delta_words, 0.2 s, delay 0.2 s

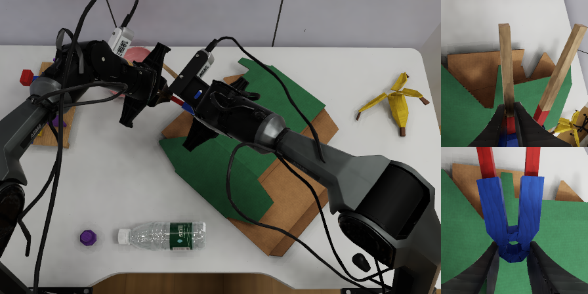R -6 702 365, -4 91 41, 64 -29 71, 26. L -104 691 409, 41 87 27, 46 -45 76, 8. Camera 856, 1 92 39, 100 -1 0

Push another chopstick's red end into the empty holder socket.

R up 27 near 28 tipnear 10 cw 14 tipleft 18 close 26 L down 3 near 1 tipnear 1 ccw 2 tipright 1 close 8
